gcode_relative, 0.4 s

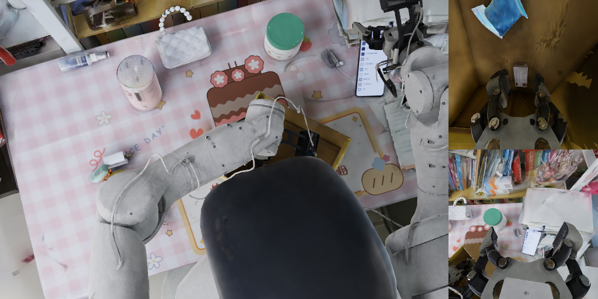R 456 -424 255, 82 -6 -57, -8 -100 -1, 120. L 305 -121 26, -5 -7 -100, -85 53 1, 49. Camera 135 40 1337, 15 -6 -99, -34 -94 0

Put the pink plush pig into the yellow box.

T2 G91 G1 X-0.9 Y-0.5 Z64.0 A-0.1 B-0.2 C0.1 S115.4
